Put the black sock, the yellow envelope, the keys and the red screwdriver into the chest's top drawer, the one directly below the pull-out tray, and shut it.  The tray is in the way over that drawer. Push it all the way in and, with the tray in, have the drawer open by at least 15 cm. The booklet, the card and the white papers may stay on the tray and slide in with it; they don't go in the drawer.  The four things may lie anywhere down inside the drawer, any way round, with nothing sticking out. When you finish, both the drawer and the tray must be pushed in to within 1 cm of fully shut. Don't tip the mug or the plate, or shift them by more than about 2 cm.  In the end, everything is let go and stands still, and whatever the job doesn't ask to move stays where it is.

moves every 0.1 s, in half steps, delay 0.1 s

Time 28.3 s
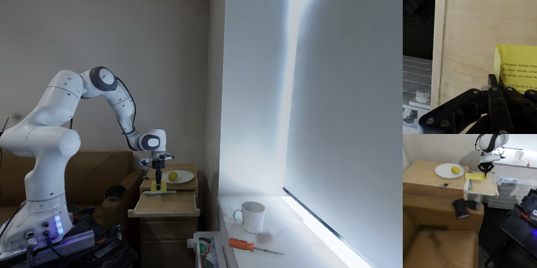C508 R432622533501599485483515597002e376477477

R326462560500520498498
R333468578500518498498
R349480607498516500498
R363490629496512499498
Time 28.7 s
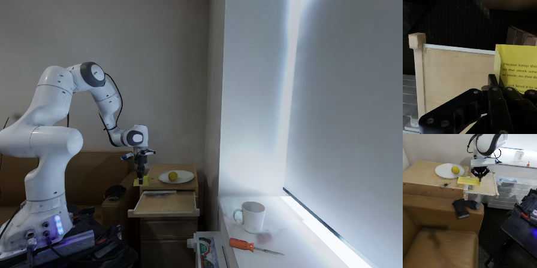C508 R404619544501599487489513598002e366474476

R383500653496510499498
R397512671494510497498
R403524681494510497498
R402534687492508497498
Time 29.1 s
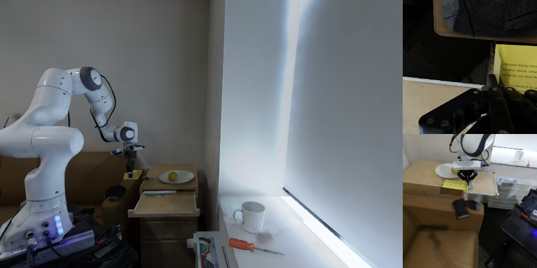C508 R384616565501599488490512599002e359481481

R403536683492508499498
R404538679494508499498
R420542655494508499498
R432548631494508499498
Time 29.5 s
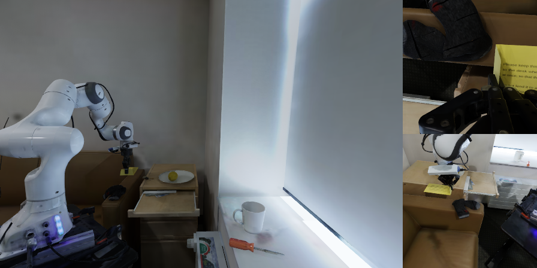C508 R371619585501599487490513599002e356494491

R454560594496506499498
R471570566496506499498
R485576542496506501498
R492576525495508503498
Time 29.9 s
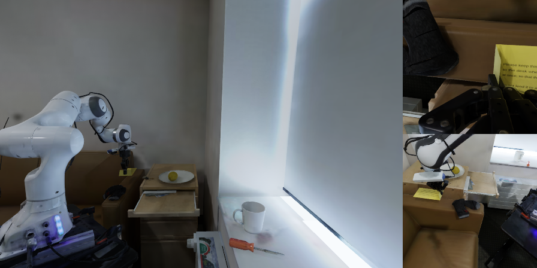C508 R364627598503599486490514599002e355511498

R493574517495508503498
R492572513497508504498
R490562513497506504498
R488556514500506502498
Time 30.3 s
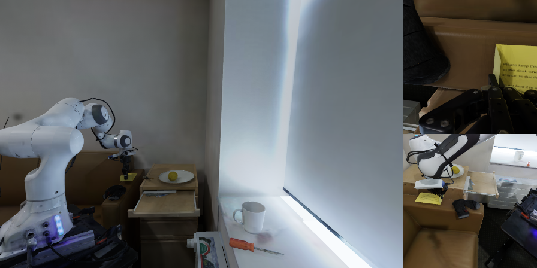C508 R365636598503599485491515598002e355519500

R487538516500506502498
R489524516502506502498
R489512516502506502498
R489508514502506502498
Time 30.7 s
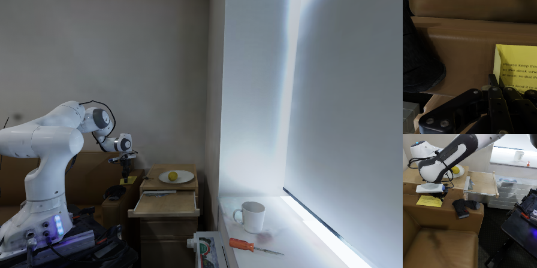C508 R365641599503599484491516598002e356523501

R489506514501506504498
R490508513499508504498
R490508511499508504498
R490510509500506502498
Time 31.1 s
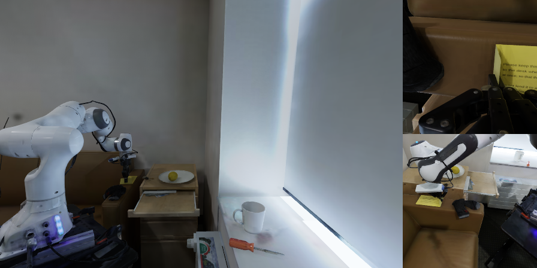C508 R365641600503599485491515598002e356523501

R489510506500506502498
R489510506500506502498
R489508506500506502498
R489508506500506502498
R489508506500506502498
R489508506500506502498
R489508506500506502498
R491508507
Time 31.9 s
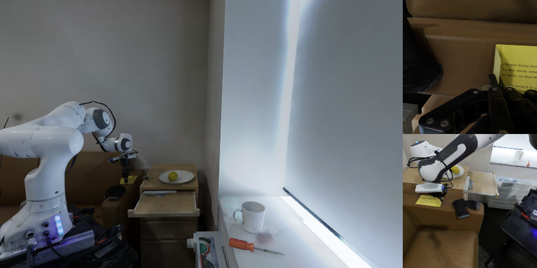C508 R364641600502599485492515599002e356524501

R493506505
R498504502
hold
R499502496
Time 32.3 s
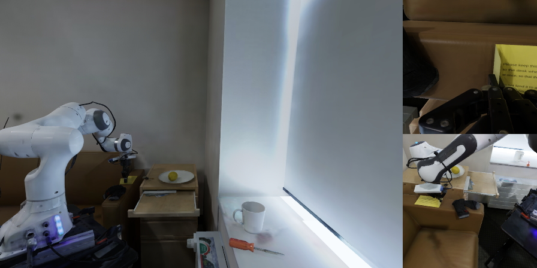C508 R364641601501599486493514599002e356525501

R499502496
R501502496
R501502496
R501502496
R501502496
R501502496
R501502496
R501502496
R501502496
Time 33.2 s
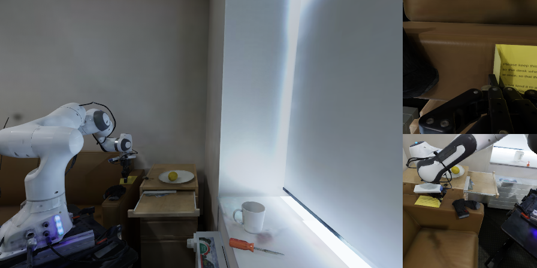C508 R363642601501599485493515599002e356526502

R501502496
R501502496
R501502496498500500540
R501502496498500500540
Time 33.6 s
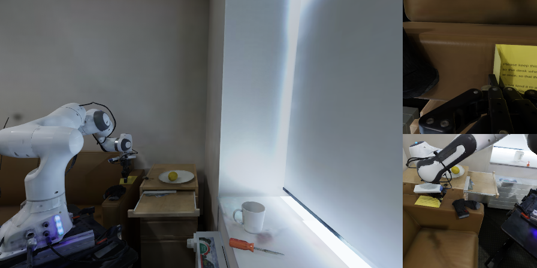C508 R363642601501599485493515599005e356526502

R502502498500500500538
R502498500500500500528
R503482505500500500518
R503466509502500500508
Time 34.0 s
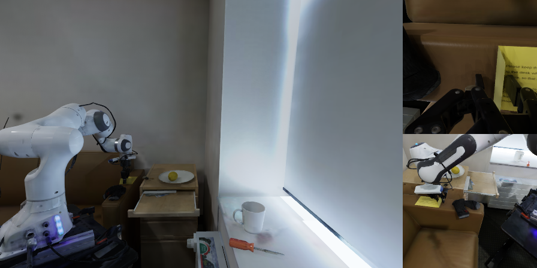C508 R363643600501599484493516598044e356526502

R504430513
R504400513
R519388497502494500500
R534388479504490503500
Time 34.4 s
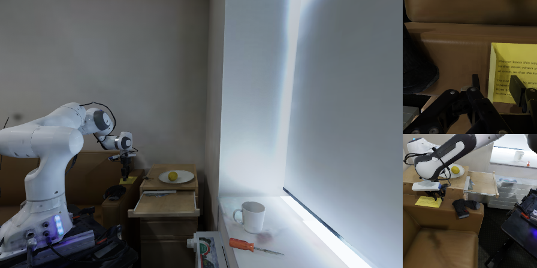C508 R363636602500599485493515599043e357524501

R567416436507476505500
R596442398509466508500
R620462366515458509500
R627468343518452511500
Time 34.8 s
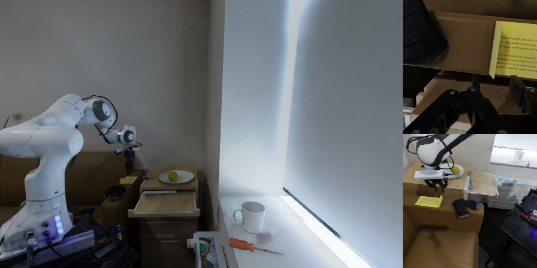C508 R376626599499600490482510598043e361509497

R624466328520450513500
R613462320520448515500
R606458323522446516500
R601454328524446514500
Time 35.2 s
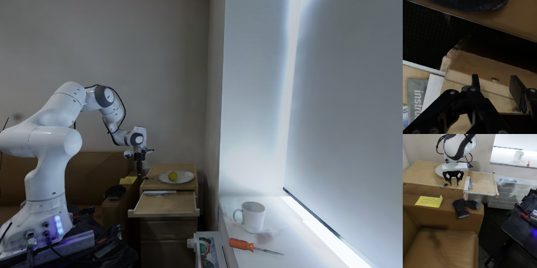C508 R399625579494600497461500592043e371492489

R600454334526446514500
R602456338526446512500
R603458343527446510500
R606458347527446509500
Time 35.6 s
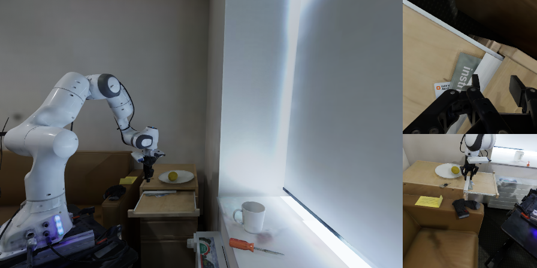C508 R418622558485599505441487580043e385481477

R604464351529450509500
R603470353531456509500
R596484350537470512500
R586496346540482517500
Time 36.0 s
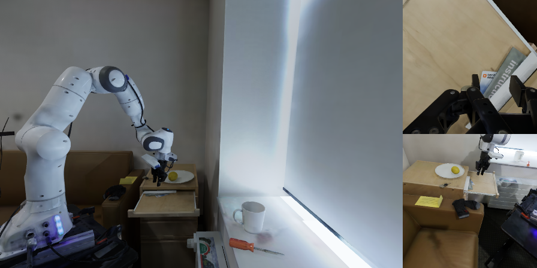C508 R438620538476596516430471565043e399476464

R573512342545500524500
R565524340550514529500
R554540345553530535500
R549556348555542537500
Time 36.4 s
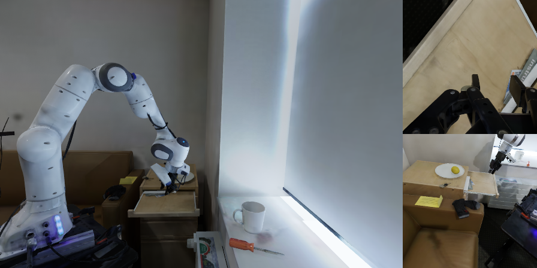C508 R452623515463583541442445560043e413478449

R540564367551544537500
R533566386547542534500
R524568431538532527500
R516572464531524519500
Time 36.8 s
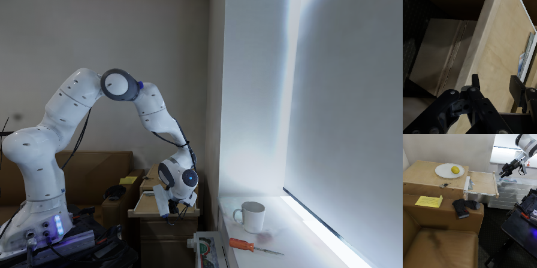C508 R459632494463561570471421554043e428487434

R504578499520512511500
R495580519515506507500
R490566527510500502500
R490552525508498499500
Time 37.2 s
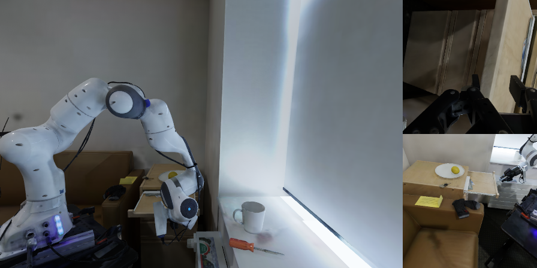C508 R461643493465551578481414548043e437500429

R491530515
R493514505
R492502499
R490496496
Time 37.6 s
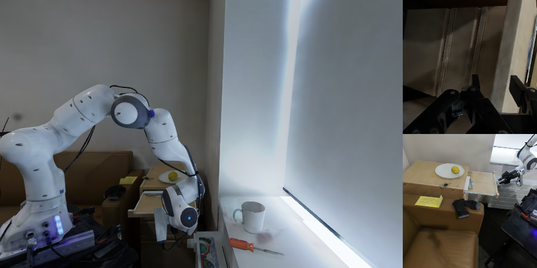C508 R461648496465549580482413546043e439505429

R488496496
R487496496
R487496496
R487496496
R487496496
R487496496
R487496496
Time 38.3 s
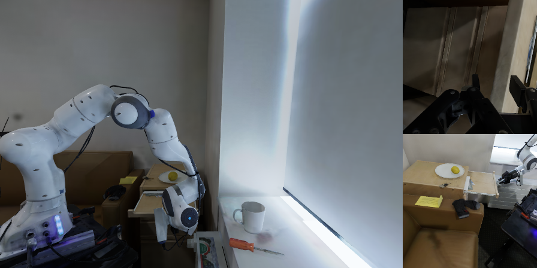C508 R462648496465549580481413545043e439506429

R487496496
R488496496
R493496495
R499494496
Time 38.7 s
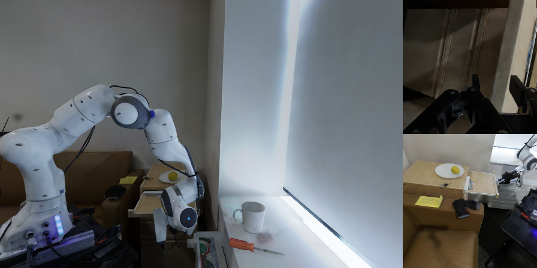C508 R460648496464549580480413545043e439505429

R501494496
R503496496
hold
hold
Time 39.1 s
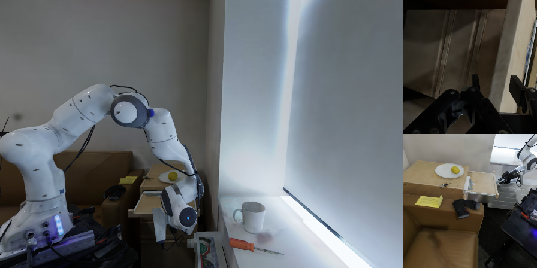C508 R460647495464549579480413545043e439505429

hold
hold
R501502506498502500460
R500502514498500500460
R500502524500500500460
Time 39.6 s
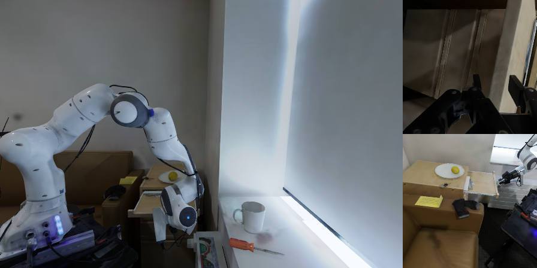C508 R460647496464549579480413545030e439504429

R501502533500502502471
R502504537500502502481
R502508539500502502491
R504510539
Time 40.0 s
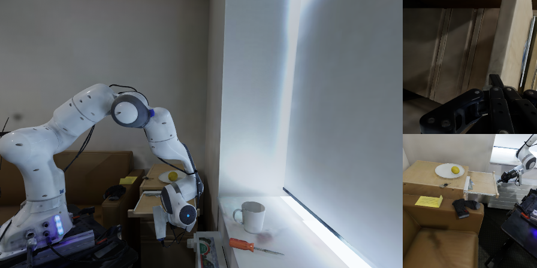C508 R459646499464548580479412543000e439504429

R503514541499502504500
R506516552503504505500
R506516562505506507500
R505516594513506510500
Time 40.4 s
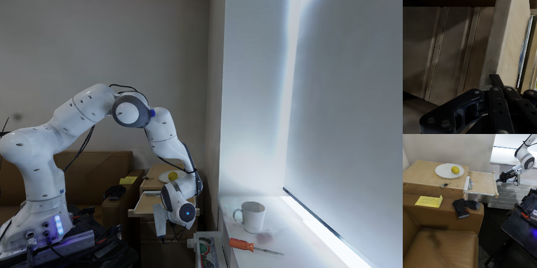C508 R458645504464547581480412542000e439505431

R502516624518508511500
R500516646524510514500
R500516658528510515500
R501516662534512516500
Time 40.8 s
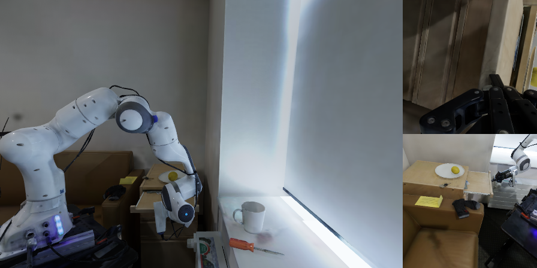C508 R457645516465540585484408537001e440510433

R502516658536514516500
R502516657540518515500
R503516653540522513500
R504516649539524510500
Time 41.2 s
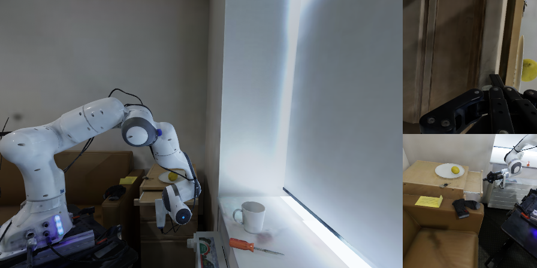C508 R455645538470524592493403523001e442522437

R504516645537528510500
R508516625531526507500
R509516607525522506500
R511516583520518503500
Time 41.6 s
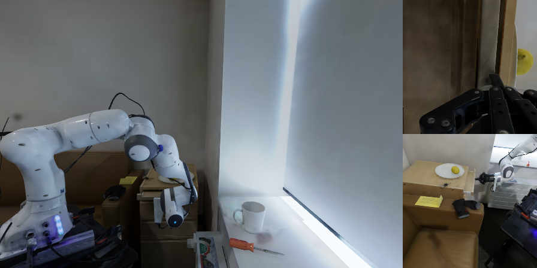C508 R454645554479511597498401511001e443532440

R513516567516514503500
R515516557514514502500
R514514553512512502500
R510514548510512502500e486542536
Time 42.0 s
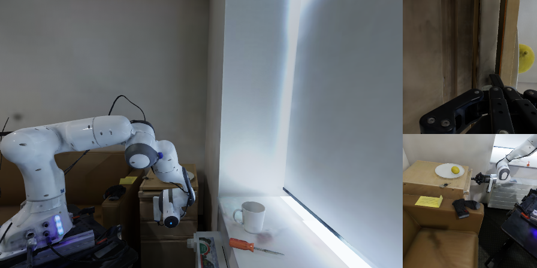C508 R454645562485505599500400505001e442539442

R509516546510510502500e486538538
R508514538508508501500
R508514528508506499500
R507516519506504499500
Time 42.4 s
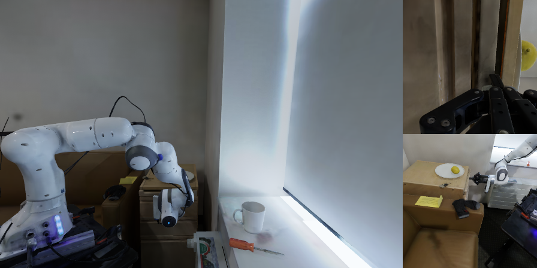C508 R454645566488503599500400503001e442541444

R508514513506502499500
R508518499506504501500
R509522485506504501500
R508538477506506501500
